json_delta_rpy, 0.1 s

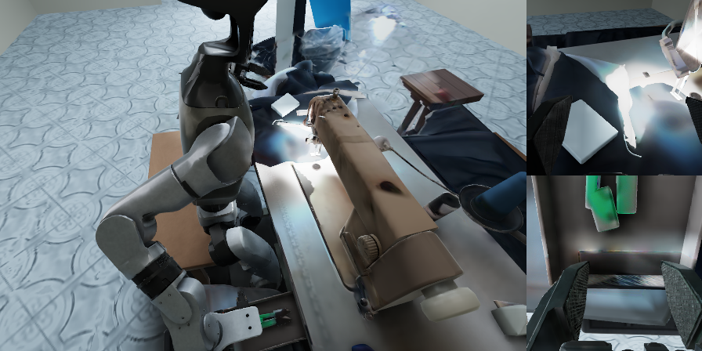R -74 -340 -26, 19 1 -98, 2 -100 -1, 49. L 166 278 180, 90 -37 -23, -37 -93 4, 82. Camera -14 -414 587, 15 61 -78, 97 -24 0

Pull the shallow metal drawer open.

{}
